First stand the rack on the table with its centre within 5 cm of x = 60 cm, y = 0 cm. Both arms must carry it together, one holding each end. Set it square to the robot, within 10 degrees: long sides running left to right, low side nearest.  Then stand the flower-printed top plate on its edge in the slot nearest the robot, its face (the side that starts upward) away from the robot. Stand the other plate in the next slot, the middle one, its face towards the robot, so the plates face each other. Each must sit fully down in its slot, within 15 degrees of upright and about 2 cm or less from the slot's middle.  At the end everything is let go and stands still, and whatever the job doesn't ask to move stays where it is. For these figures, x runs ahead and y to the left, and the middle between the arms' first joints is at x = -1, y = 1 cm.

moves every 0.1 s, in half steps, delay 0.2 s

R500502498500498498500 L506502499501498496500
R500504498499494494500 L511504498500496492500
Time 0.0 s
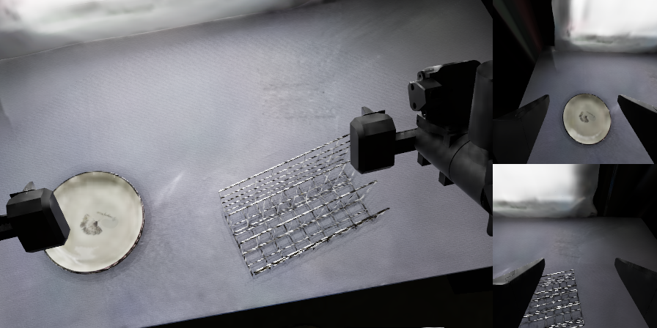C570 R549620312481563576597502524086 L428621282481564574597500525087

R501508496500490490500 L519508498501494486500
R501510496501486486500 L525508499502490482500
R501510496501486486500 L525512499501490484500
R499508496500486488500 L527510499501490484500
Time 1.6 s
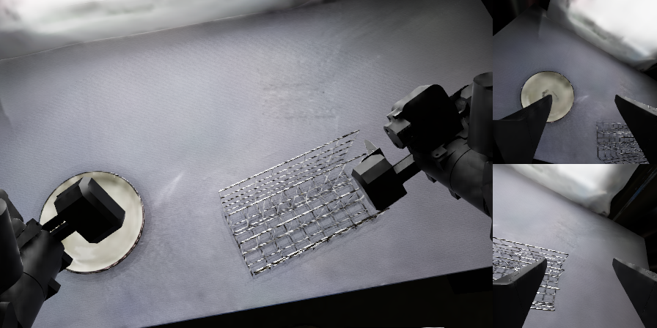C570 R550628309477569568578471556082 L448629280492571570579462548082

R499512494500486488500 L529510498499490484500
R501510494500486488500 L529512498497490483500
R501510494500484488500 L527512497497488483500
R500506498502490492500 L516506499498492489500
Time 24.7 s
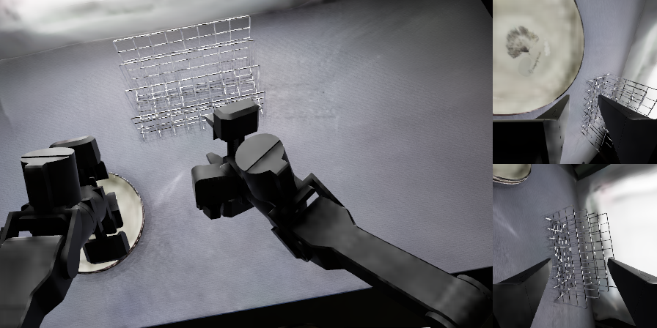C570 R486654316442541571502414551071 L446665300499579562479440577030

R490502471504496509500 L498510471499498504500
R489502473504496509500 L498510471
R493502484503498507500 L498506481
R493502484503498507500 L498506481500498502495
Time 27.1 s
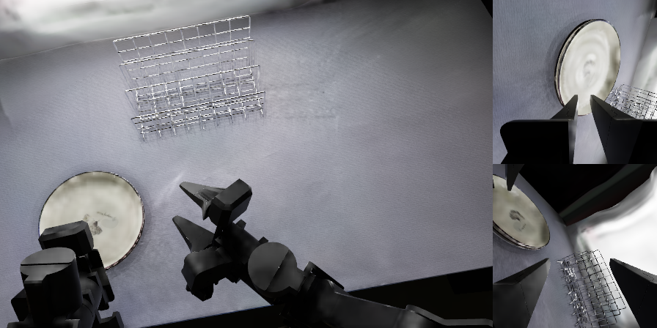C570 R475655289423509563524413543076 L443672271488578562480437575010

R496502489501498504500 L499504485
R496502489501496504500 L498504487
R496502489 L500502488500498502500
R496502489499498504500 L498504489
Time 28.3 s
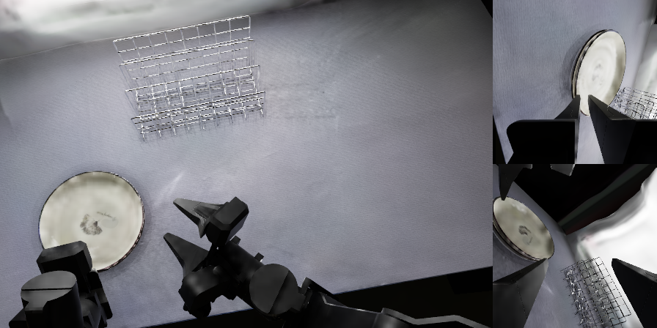C570 R473655283420502560529414543079 L442673265485578561480437575010

R498502491 L500504492
R498502491499498504500 L500502492
R499502496 L499502494
L499502496
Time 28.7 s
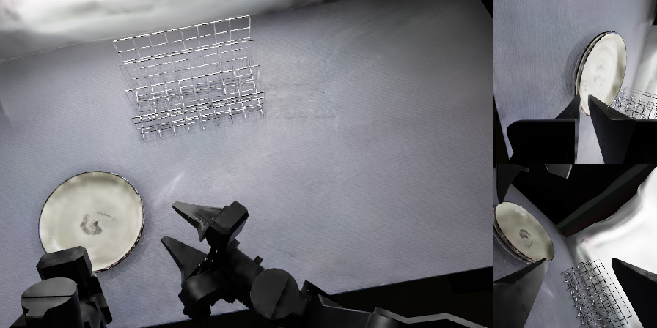C570 R473655281419500558531415543079 L442674263484577562481436575010

hold
hold
hold
L499508504
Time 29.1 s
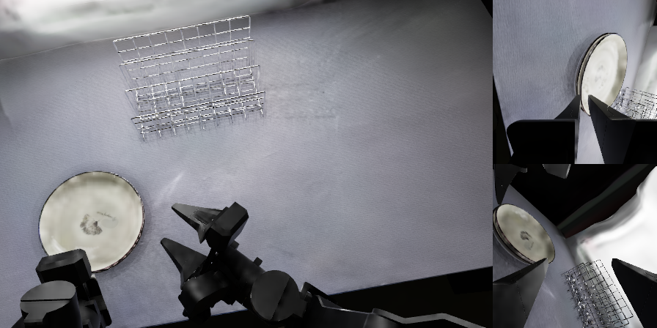C570 R472655281419500558531415543079 L442674263484577562480436575010

L500510510498498500500
L499510506
L499508506
L496510507
L498512508
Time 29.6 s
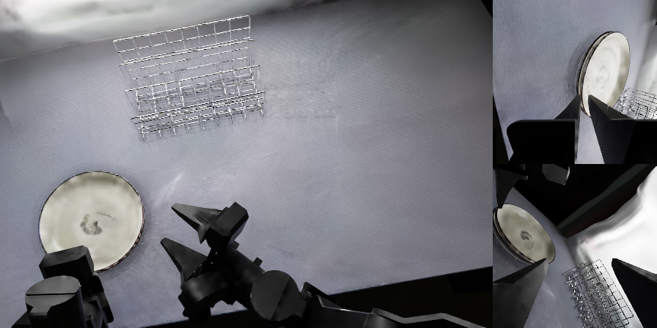C570 R473655281419500558531415543079 L442676264484578561480437575010

L498510508
L499508506
L499508506
L499508506
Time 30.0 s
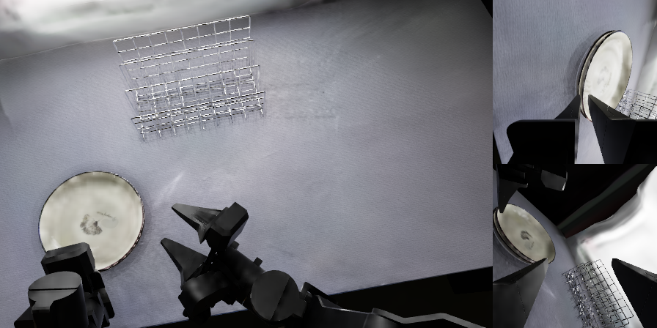C570 R473655281419500558531415543079 L441678266484578561480437575010

L499506504
L500504502
L499506504
L497508505
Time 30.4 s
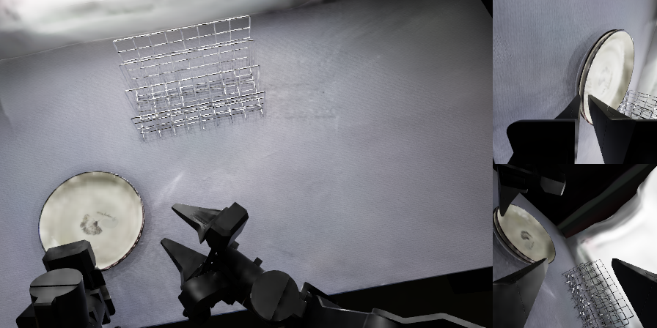C570 R473655281419500558531415543079 L441679267484578561480437575010

L497508505
L499508506
L499508506
L499506506
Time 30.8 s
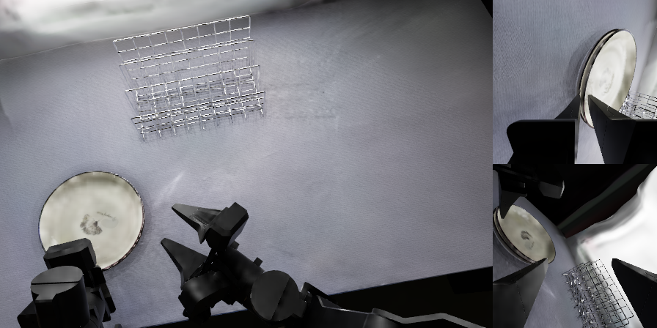C570 R473655281419500558531415543079 L441680268484578561480437575010

L499508504
L500506502
L500504498
L500504498
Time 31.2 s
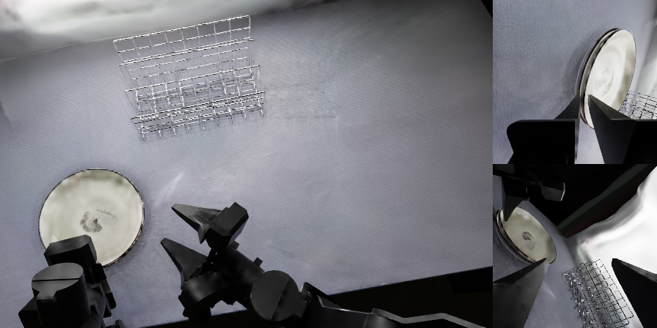C570 R473655281419500558531415543079 L441680269484577562480436574010

L501506496
L501504496498500502490
L498504498498500502490
hold
hold
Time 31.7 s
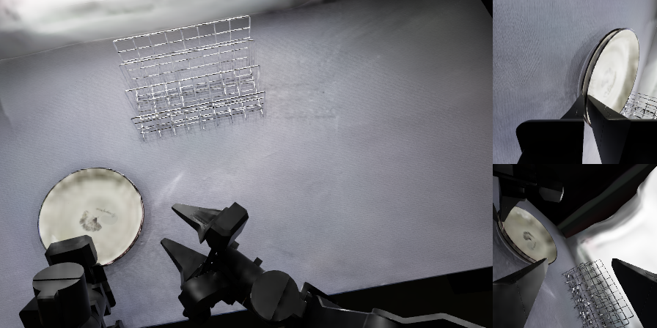C570 R473655281419500558531415543079 L441681269483577561480436575002

hold
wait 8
L500494502498500500498
L501488504495500497498
L502478502487498495498
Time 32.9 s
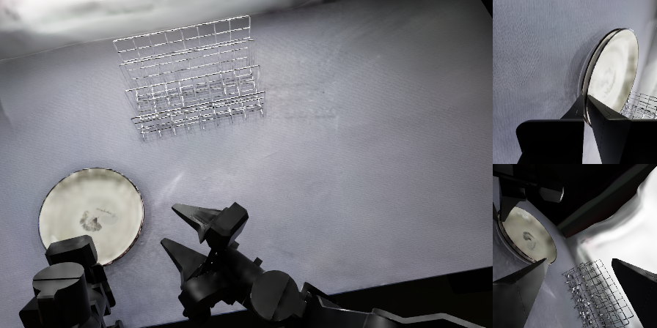C570 R473655281419500558531415543079 L441681269484578561480437575002

L502470502481498494498
L499474504489500496498
L499476504489500496498
L499472506485498495498
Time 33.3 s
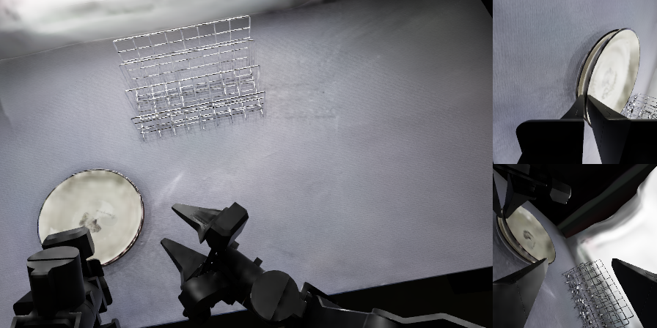C570 R473655281419500558531415543079 L441677268486585551478447582002

L500472508486498497498
R496502499 L501474506486498497498
R492502498 L498470508485500495498
R492502498 L498472508487500495498
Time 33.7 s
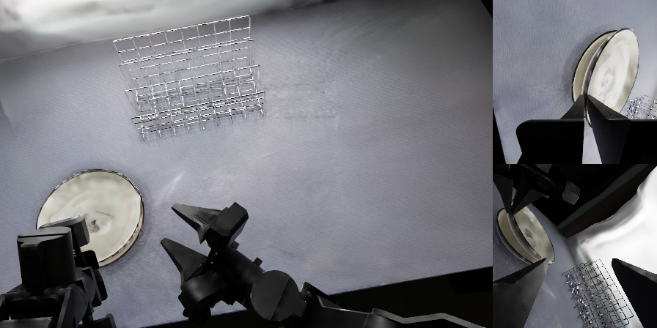C570 R472655281419500558531415543079 L441673269488590542476457587002

R488504498 L498474508486500497498
R480506496502502500500 L498472510484498497498
R482504496 L500474510489498496498
R484504499 L498474512489498496498
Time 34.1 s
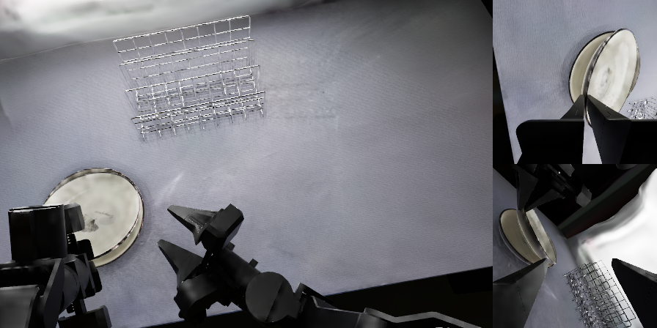C570 R470656280419500558531415543079 L441668270491595531474468591002

R482506498502502502500 L498474512484500497498
R482506496 L498474510486500497498
R484506497 L498478512488500498498
R484504497502502500500 L500478512489498496498
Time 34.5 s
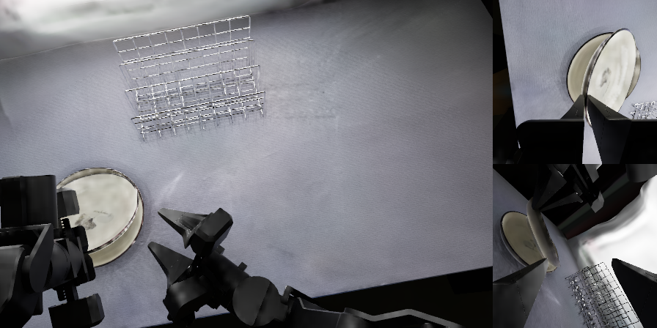C570 R466658279419498559533415542079 L440664272494598520472479594002

R486504497 L498478512489498496498
R488504498 L498482510491500496498
R488502498500502500500 L498484510492500498498
R488502498 L498484510492500498498
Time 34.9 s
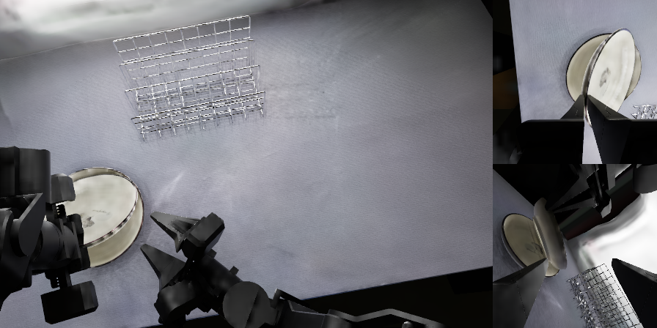C570 R464659279420498560533415541079 L440661274497599512471488595002

R490504500 L498486510492500498498
R492504498 L498486510492500498498
R492504498502502500500 L496486509494500499498
R492502498 L498488508496500499498
